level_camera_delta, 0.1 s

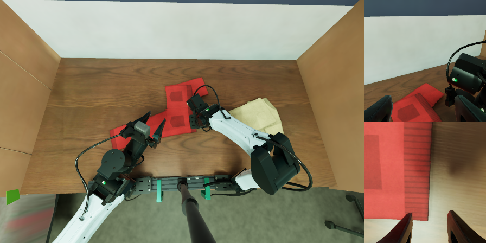R 105 717 235, -6 98 17, 99 4 13, 30. L -76 478 169, 49 2 87, 87 0 -49, 55. Camera 785, 3 95 32, 100 -4 0

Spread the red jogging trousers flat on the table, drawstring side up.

R500501505502503499499 L500500500500500500501
